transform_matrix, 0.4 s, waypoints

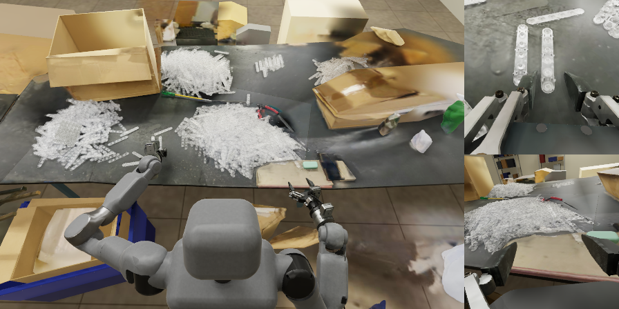R 418 -333 140, 92 26 -28, 26 -96 -1, 88. L 665 377 10, 76 12 -63, 16 -99 0, 37. Camera -104 -6 1140, 55 -2 -83, 2 -100 3
right matrix: 0.278 0.263 0.924 0.418 0.063 -0.965 0.255 -0.333 0.958 -0.013 -0.285 0.140; gripper: 0.088
left matrix: 0.624 0.159 0.765 0.665 0.104 -0.987 0.120 0.377 0.774 0.005 -0.633 0.010; gripper: 0.037

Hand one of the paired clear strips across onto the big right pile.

left matrix: 0.633 0.161 0.757 0.665 0.106 -0.987 0.121 0.377 0.767 0.004 -0.642 0.010; gripper: 0.004
